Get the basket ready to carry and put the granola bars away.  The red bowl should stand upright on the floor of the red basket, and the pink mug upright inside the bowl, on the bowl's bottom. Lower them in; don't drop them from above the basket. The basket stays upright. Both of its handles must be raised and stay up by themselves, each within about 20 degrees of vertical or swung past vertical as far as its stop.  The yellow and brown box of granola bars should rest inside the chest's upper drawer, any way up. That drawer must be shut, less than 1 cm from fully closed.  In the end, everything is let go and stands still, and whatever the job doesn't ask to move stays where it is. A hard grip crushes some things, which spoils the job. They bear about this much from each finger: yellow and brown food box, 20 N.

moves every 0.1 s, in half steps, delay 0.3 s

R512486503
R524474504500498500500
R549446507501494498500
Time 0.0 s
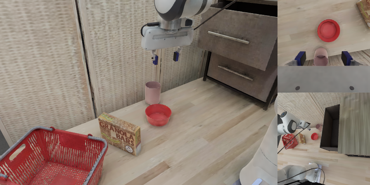C532 R525575422497600501593503538080e592470333

R562430508499494497500
R576412510499494497500
R583406513499492497500
R588404513499492497500
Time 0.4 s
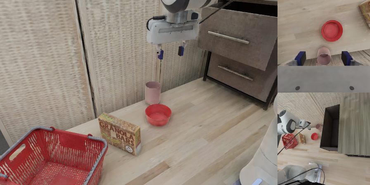C532 R533565424498600501592502540080e596471328

R586404512499492497500
R585406514499492497500
R586408516499492497500
R595422527498492499500
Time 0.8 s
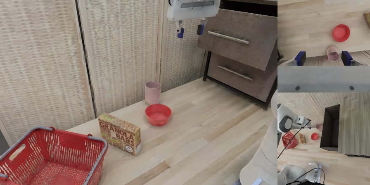C532 R549548427499600500590501544080e603472320

R601434538498494499500
R608462553
R605480565
R589502563
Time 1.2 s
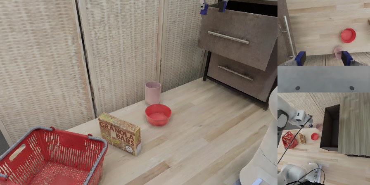C532 R572528432499600500587501549080e606472318

R575506553
R540528530
R518550514
R494554500
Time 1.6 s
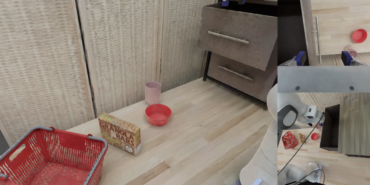C532 R591527445500600499587501549080e605471324

R493542495
R495516496
R499504497
R500496500
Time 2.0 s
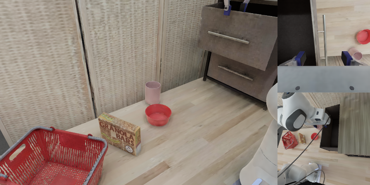C532 R593536446500600499587501550080e604471327

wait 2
R485498489
R472500480
R456502466
R453502463
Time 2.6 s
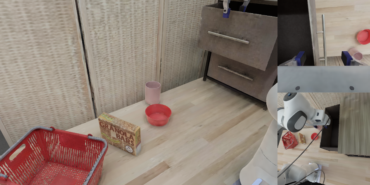C532 R592537446500600499587501550080e604471326

R445502460
R443502459
R446502462
R448500463
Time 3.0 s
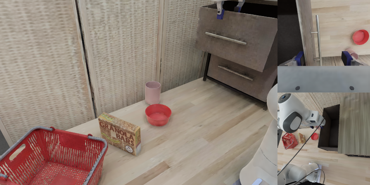C532 R582537439500600500587500550080e606472321

R460500470
R472498478
R488498488
R494500493
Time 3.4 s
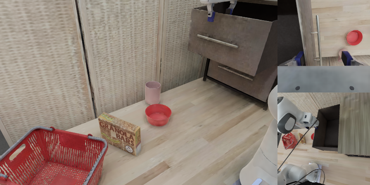C532 R572538432500600500587500550080e607472318

R495500496
R495500496
R495500496
R495500496
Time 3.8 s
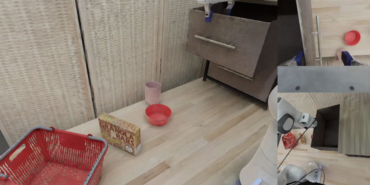C532 R571538432500600500587500550080e607473317

R495500496
R497500497
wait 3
R502478501
R506456502
R494438498
R484440491
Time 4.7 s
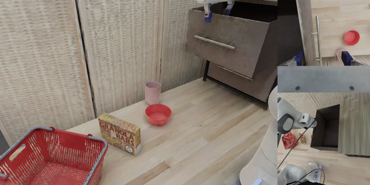C532 R571537431500600500587500550080e607473317

R453468472
R432490456
R411516439
R404524434
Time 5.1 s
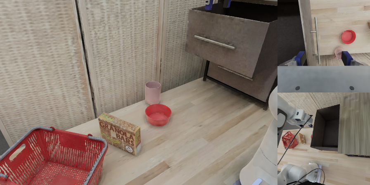C532 R566525428499600499587501550080e607473315

R408546434503494499500
R415562439503486499500
R424580442502484501500
R430586445501484503500
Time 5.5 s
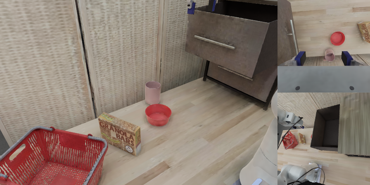C532 R546531413501600499586500552080e608474312

R432590446502484501500
R431590447502484501500
R428590448502484501500
R428590448501484503500
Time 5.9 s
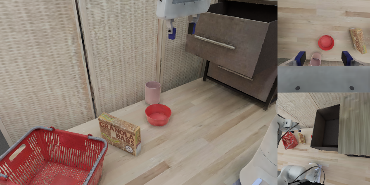C532 R531549400501600499578500562080e608474312

R429590447502484501500
R427588446502484501500
R426588448502484501500
R426590448499484502500
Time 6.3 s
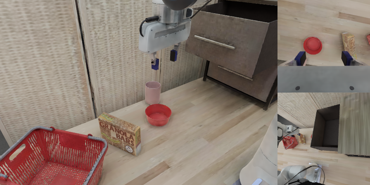C532 R516568387501600500570500572080e603472317

R426590448499484502500
R426588448501484503500
R434576455502486501500
R444566464502488501500
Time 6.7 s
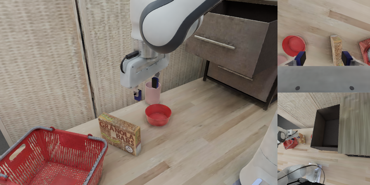C532 R503584376501600500562500579080e593471325

R462542482500492500500
R474526489500494500500
R484512496
R487510495
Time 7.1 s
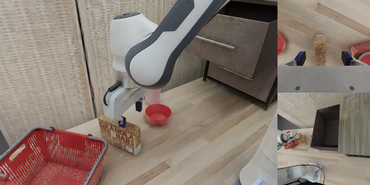C532 R491600366500600500554500584080e578472334

R492508499
R494504504
R496500505
R496502505
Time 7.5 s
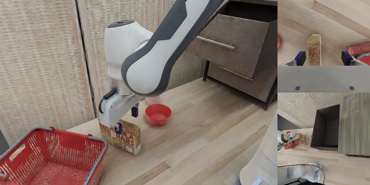C532 R489603364501600499553500585080e574473336

R496502505
R496502505
R496502505
R496502505
R498502504
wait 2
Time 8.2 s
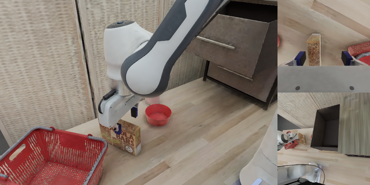C532 R488603364501600500552500585080e574473337

hold
R489500517502498501485
R480500533502498501485
R468506552500500500492
R463512558
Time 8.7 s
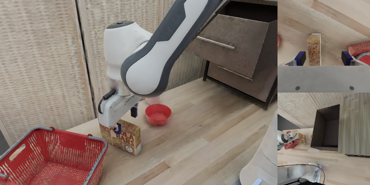C532 R488603365500600500552500585077e573473338

R468528545
R480542528
R492554508
R497554503
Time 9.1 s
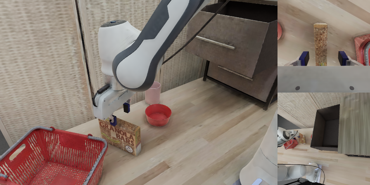C532 R481606376500600500552500585065e566476344

R499544502
R497532501
R497512501
hold
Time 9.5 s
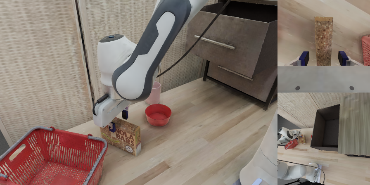C532 R480616377500600500552500586065e560480350

hold
hold
hold
R500498500500500500495
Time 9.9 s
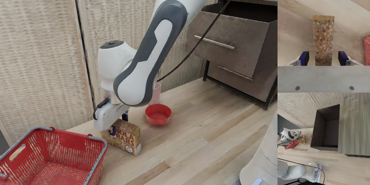C532 R480618377500600500552500586065e557481352

R500500500500500500495
R502500501500500500492
R500500500500500500492
R500500500500500500492
R500500500500500500492
R500500500500500500492
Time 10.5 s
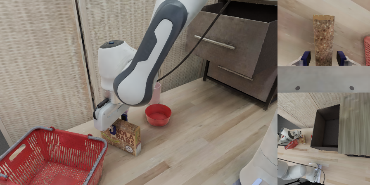C532 R480618377500600500552500586055e557481352

R500500500500500500492
R500500500500500500492
R500500500500500500492
R500500500500500500492
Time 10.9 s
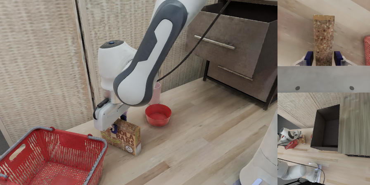C532 R480618377500600500552500586043e557481352

R500500500500500500492
R500500500500500500492
R500500500500500500493
R500500500500500500495
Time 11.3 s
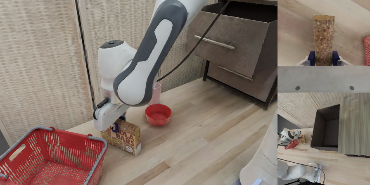C532 R480618377500600500552500586032e557481352

hold
hold
hold
R500476500
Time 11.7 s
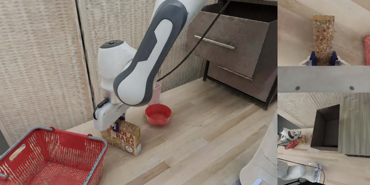C532 R480618377500600500552500586027e558481351

R500452500
R503412499
R507394499
R516382504
R522382509498496499500
R534386516498474499500
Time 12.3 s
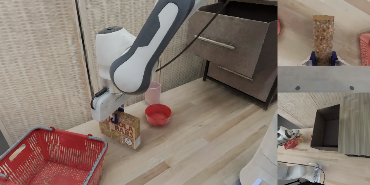C532 R480606378500600501552499585027e565477346

R541388521498456499500
R543404522497460501500
R541416521498468499500
R529444514498478499500
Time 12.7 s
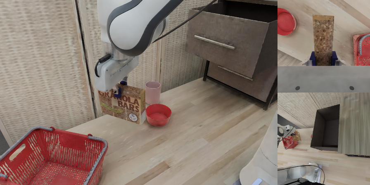C532 R486578381500600501536499593027e582471333

R520460510498484499500
R507486505498492499500
hold
hold
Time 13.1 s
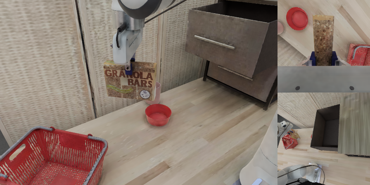C532 R493564384500600501518499598027e591470327

hold
R507482503499492502500
R516462509499484502500
R535428519498476499500
R546410524498468499500
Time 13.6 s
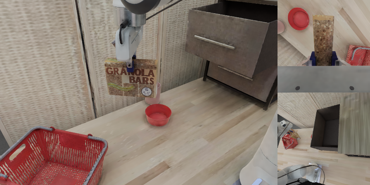C532 R493563385500600500517499599027e592470326

R556400532500462500500
R562402532500460500500
R568406535499466497500
R570408540499472497500
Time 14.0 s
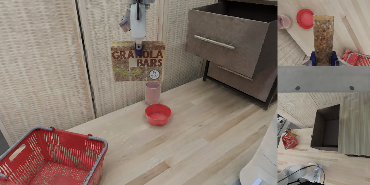C532 R500548389500600500496500600027e598471323

R575414544502474496500
R579416544502476496500
R584422544502478496500
R585422546502480496500
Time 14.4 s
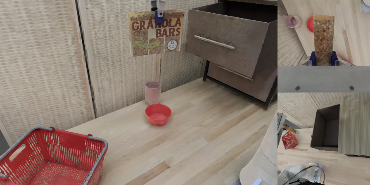C532 R514528397500600500472500596027e606472320

R588428550502478496500
R587430551502478496500
R590440555500480496500
R595448557500482496500
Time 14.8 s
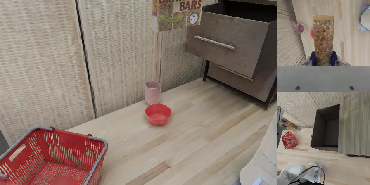C532 R532511407502600502457499590027e610473319

R598464562499490497500
R600474566
R600488567
R599492569
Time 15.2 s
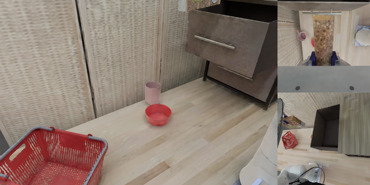C532 R554499420504600503445500583027e611473321

R601498570
R601498570
R597506569
R592512566
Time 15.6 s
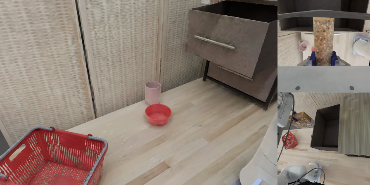C532 R576497434504600502445500583027e610472326

R575538553
R560558542
R533586525
R520596515
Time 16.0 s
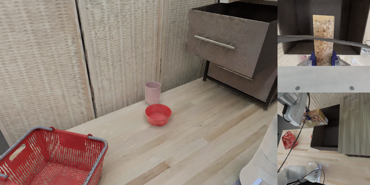C532 R593499446505600502445501583027e608472331

R505602504
R504602502
R503602499
R504600500
